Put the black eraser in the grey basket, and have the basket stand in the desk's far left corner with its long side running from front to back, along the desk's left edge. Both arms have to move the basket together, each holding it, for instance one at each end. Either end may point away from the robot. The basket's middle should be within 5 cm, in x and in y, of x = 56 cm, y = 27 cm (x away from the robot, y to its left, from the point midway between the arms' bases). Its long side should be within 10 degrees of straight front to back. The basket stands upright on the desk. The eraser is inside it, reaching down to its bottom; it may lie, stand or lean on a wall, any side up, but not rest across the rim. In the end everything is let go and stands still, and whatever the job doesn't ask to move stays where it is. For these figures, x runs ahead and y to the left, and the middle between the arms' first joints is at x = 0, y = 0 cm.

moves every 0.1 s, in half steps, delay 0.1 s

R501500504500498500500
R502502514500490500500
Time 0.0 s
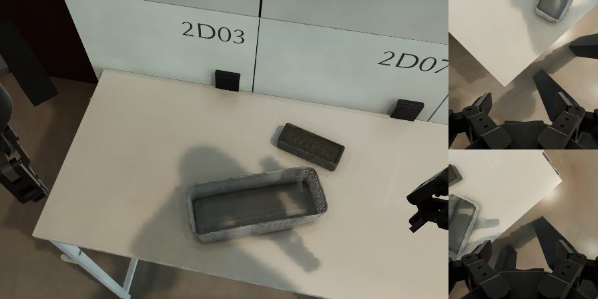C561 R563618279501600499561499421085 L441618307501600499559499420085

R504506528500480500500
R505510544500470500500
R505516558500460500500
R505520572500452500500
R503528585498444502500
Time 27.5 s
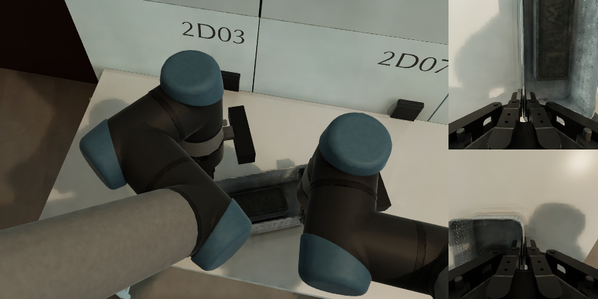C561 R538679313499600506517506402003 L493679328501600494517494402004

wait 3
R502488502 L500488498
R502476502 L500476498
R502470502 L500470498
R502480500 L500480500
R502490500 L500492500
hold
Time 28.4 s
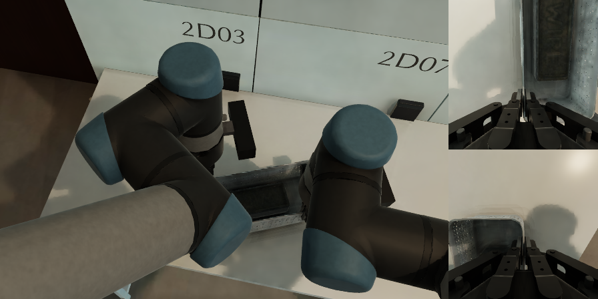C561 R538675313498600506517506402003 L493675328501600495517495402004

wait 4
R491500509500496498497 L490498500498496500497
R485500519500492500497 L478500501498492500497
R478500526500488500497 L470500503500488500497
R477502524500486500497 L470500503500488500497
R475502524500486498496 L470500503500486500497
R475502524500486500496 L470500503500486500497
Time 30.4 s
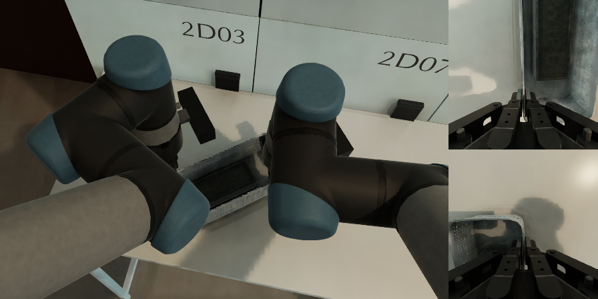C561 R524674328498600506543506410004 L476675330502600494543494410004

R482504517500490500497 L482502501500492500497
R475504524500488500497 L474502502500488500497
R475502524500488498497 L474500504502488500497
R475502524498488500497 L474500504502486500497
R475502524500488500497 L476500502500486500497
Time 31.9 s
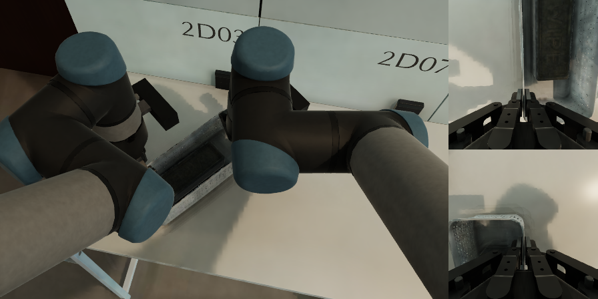C561 R510674341496600505563506423003 L463675332504600495563494422004

R478504518498492500497 L480502503502490500497
R479504520500490500497 L482502503502490500497
R473504522500488498497 L478500503500488500497
R473504522500488500497 L478500503500488500497
R473504522498488500497 L478500501500488500497
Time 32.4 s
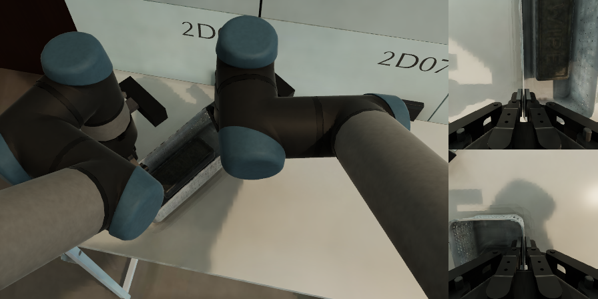C561 R504674346496600505570506428004 L459675333504600495569494428004

R473506522500488500497 L478500501500488500497
R473506522500488498497 L478500503500488500497
R477504518500490500497 L482500503500490500497
R477504518500490500497 L482500503500490500497
R477504518500490500497 L482500503500490500497
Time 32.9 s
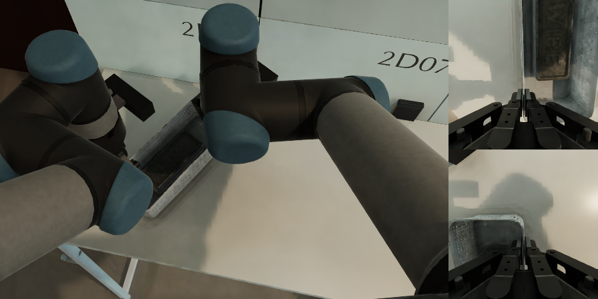C561 R499674350495600504575507435003 L455675334505600496575494434004

R471506523500488498497 L480500503500488500497
R473506522498488500497 L480500501500488500497
R471506523500488500497 L480500501500488500497
R473504520500490500497 L480502503500488500497
R473504520500490498497 L480502503500488500497
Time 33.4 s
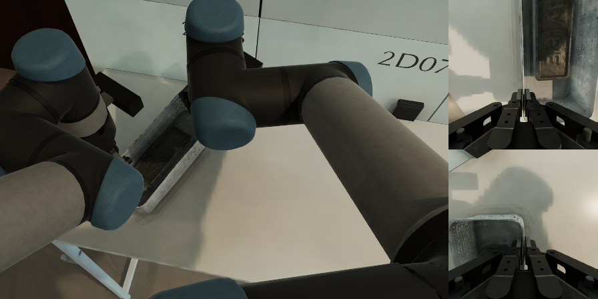C561 R494674355495600504580507441003 L451675334505600496580494440004

R477504518500490500497 L484502502500490500497
R477506518500490500497 L484502502500490500497
R475506518500490500497 L484502502500490500497
R471506521500490498497 L480502503500488500497
R471506521500488498497 L482502503500490500497
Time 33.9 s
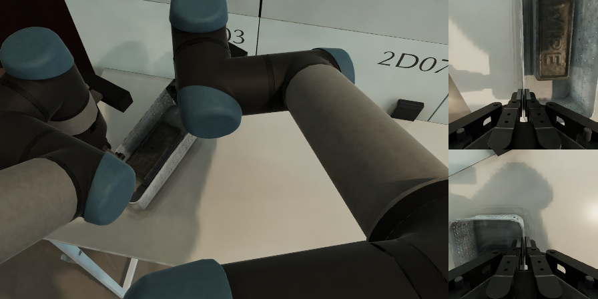C561 R489674359495600504585506447003 L448675335505600497585494447004

R473504520500488500497 L482500503500488500497
R473504520498488500497 L482500503500488500497
R473506520498488500497 L483502505500488500497
R477506518500490500497 L485502504500492500497
R477506518500490500497 L485502504500490500497
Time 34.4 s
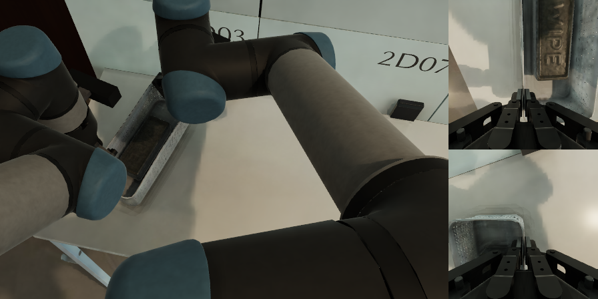C561 R483674363494600503589506455003 L444675336506600497589494455004

R475504518500492500497 L485500504500490500497
R471506521500490498497 L483502505500488500497
R471506521500490500497 L483502505500490500497
R471506521500488500497 L483502505500488500497
R471506521500488500497 L485502504500488500497
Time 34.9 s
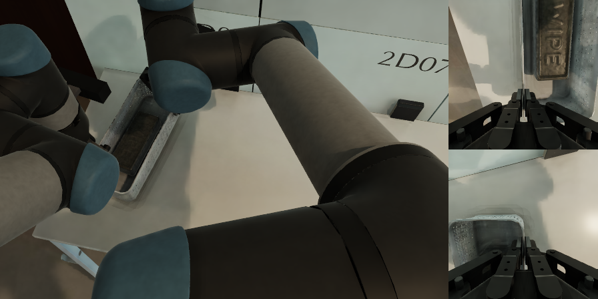C561 R476674368494600502592506463003 L440674337506600498592494462004

R473506519500490498497 L485502504500488502497
R476506516500490498497 L486502504500490502497
R478506516500492500497 L486502504500492500497
R480506513500492500497 L488502504500492500497
R480506513500494500497 L488502504500492500497
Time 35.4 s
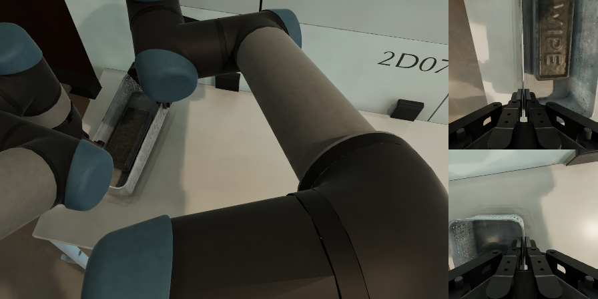C561 R472674371494600502595506469003 L437674338506600498595494469004

R482506513500492500497 L490502504498492500497
R483506511500494500497 L490502504498494500497
R485506510500494500497 L492502503
R485506508 L492504501500496500497
R485506508500494500497 L492504501500494500497
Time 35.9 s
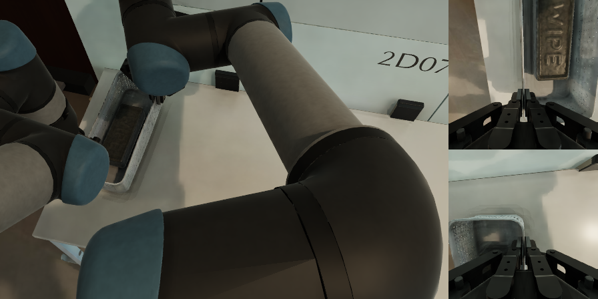C561 R468674374494600502596506473003 L436674339506600498596494473004

R487506506 L494504501
R489506506 L494504501
R489506506498498498497 L494502501498496500497
R489506506500496498497 L494502499
R491506506 L496502499
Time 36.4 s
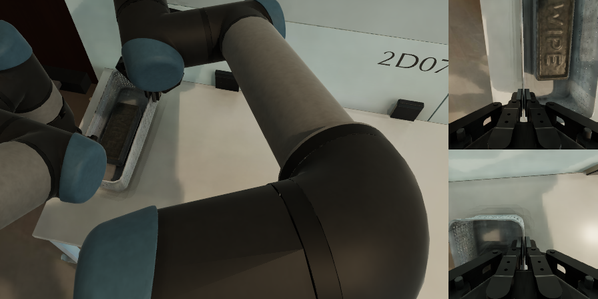C561 R466674375494600501597506476003 L434674340506600499597494476004

R492508503 L496504499500498500497
R492508503500498500497 L496504499
R492508503 L496504501
R493506505498496500497 L496502501500498500497
R493506505 L496502501
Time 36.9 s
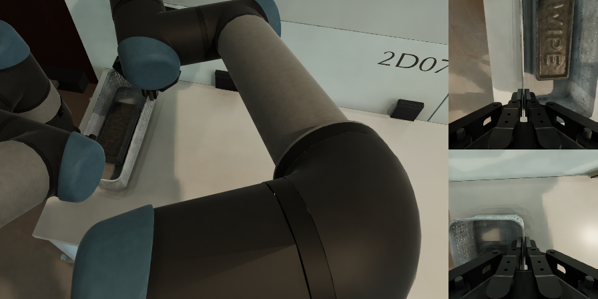C561 R465674376494600502597506478003 L434674340506600499597494477004

R492506503 L498502498500496500497
R492508503 L496504499
R492506503500498500497 L496504499
R493506505 L496502501
R494506503 L498502500498498500497
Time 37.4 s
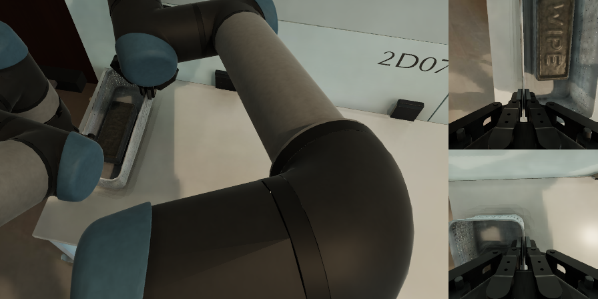C561 R464674376494600501598506479003 L433674340506600499598494479004

R493506505500498500497 L496502501
R494506503 L498502498
R494506503
R496508501 L500504498
R496508501 L500504498
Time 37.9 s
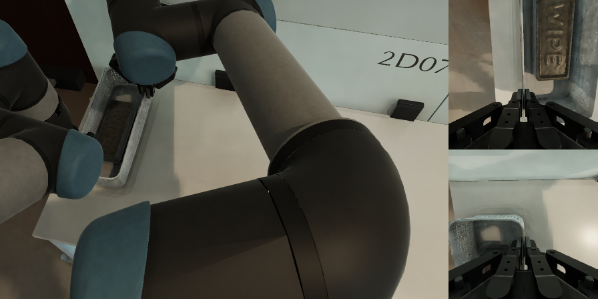C561 R463674377494600501598506480003 L433675340506600499598494480004

R498508500 L500502498
R498506500
R498506500
R498506500
R498506500
R498506500
R498506500
R498506500
R498506500
R498506500
R498510500 L500506498
R498512500 L500508498
R498516500 L500510498
R498516500 L500510498
R498516500 L499510496
R498516498 L499510496
R498516498 L499510496
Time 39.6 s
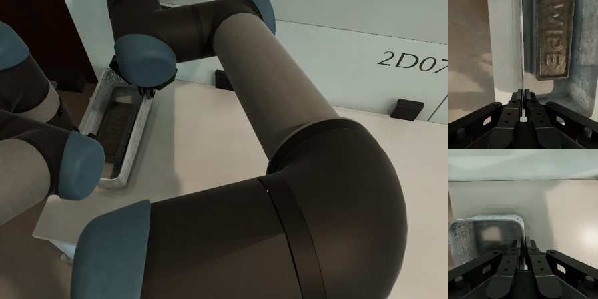C561 R463675377494600501598506480003 L433676340506600499598494480004

R498516500 L500510498
R498514500 L500510498
R498514500 L500508498
R498514500 L500508498
R498516500 L500508498
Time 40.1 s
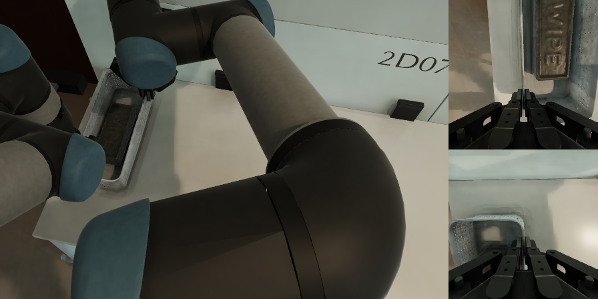C561 R463677377494600501598506480003 L433677340506600499598494480004

R498516498 L500510498
R498516498 L500510498
R498516498 L500510498
R498514498 L500508498
R498512498 L500506498
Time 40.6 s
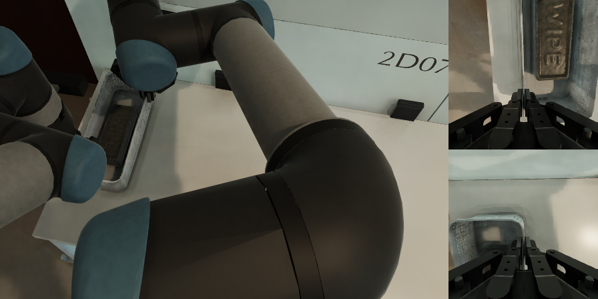C561 R463678377494600501598506480003 L433678340506600499598494480004

R498512498 L500504498
R498510498 L500504498
R498510498 L500504498
R498510498 L500504498
R498510498 L500504498
R498510498 L500504498
R498510498 L500504498
R498510498 L500504498
R498510498 L500504498
R498510498 L500504498
R498510498 L500504498
R498510498 L500504498
R498510498500500500527 L500504498500500500527
R498510498500500500527 L500504498500500500527
R498510498500500500527 L500504498500500500527
R500508498500500500515 L500502500500498500515
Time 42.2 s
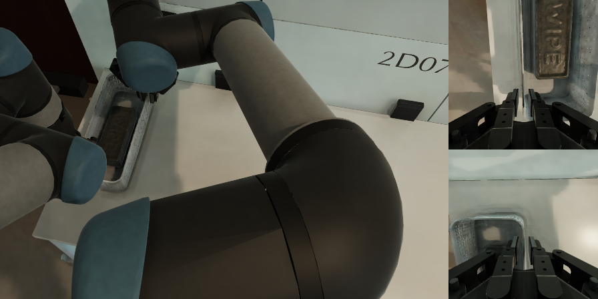C561 R463678377494600502598506480027 L433679340506600498598494480028

R500510498
R499508496
R497506496
R499506496
R498504498
R497506496
R497506496
R499506496
R499494496 L500488500
R499482496 L498476500
R499470496 L498466500
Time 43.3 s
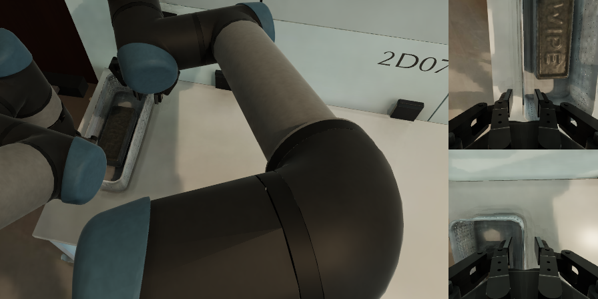C561 R463678377494600502598507480030 L433678340506600498598494481030

R500466498 L498464500
R502464498 L498464500
R502464498 L496464501
R502464498 L496464501
R500464498 L496462501
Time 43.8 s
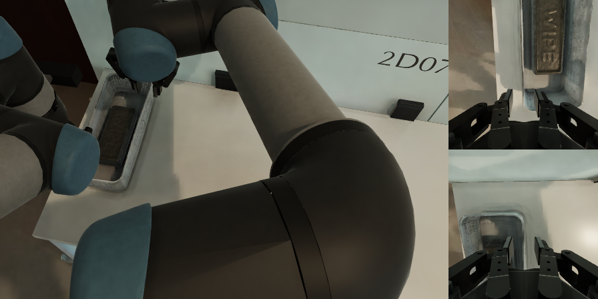C561 R463671377494600502598506480030 L432670340506600498598494481030

R500464500 L498462500
R500462500 L498462500
R500474500 L498474500
R500486498 L498486500
R500496498 L498494500
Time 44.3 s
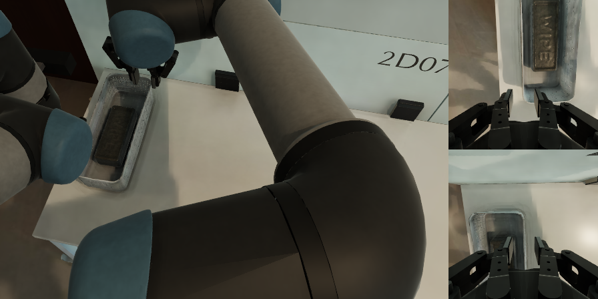C561 R464665377494600502598506480030 L432664340506600498598494481030

L498494500
hold
hold
hold
hold
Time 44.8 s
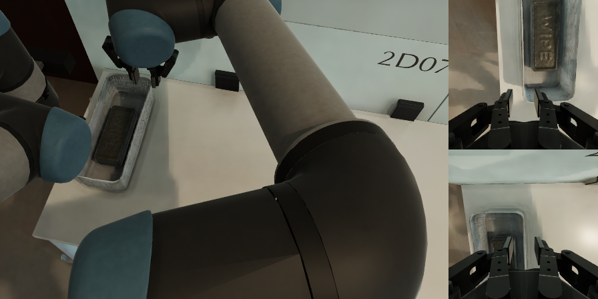C561 R464664377494600502598506480030 L432664340506600498598494481030

hold
hold
hold
hold
hold
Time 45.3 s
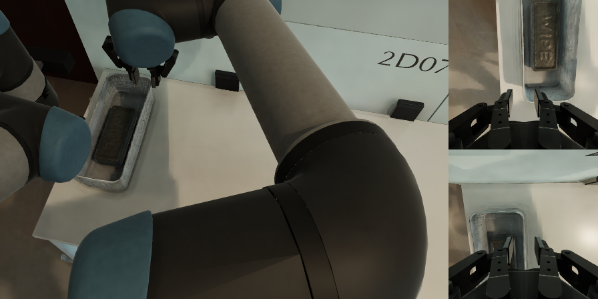C561 R464664377494600502598506480030 L432664340506600498598494481030

hold
hold
hold
hold
hold
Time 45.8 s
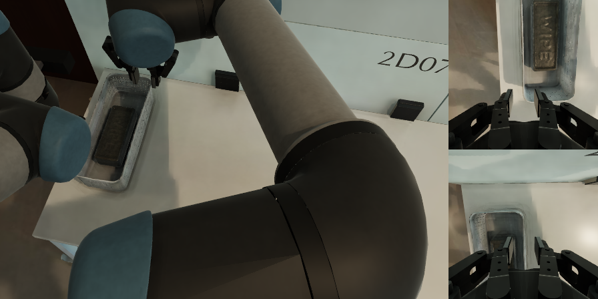C561 R464664377494600502598506480030 L432664340506600498598494481030

hold
hold
hold
hold
hold
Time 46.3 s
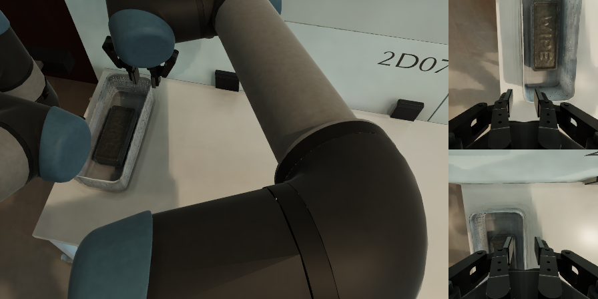C561 R464664377494600502598506480030 L432664340506600498598494481030

done
